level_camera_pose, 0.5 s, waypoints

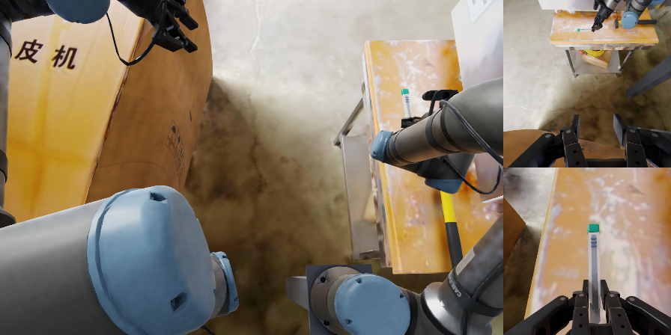R 501 953 449, -1 87 50, 100 0 2, 20. L -120 589 468, 50 87 1, 2 0 -100, 52. Camera 970, 1 95 30, 100 -1 0
R625738362499587550600500502020 L470647367550587501502500400052

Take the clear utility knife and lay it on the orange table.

R625738362499587550600500502052 L470647367550586501502500400052
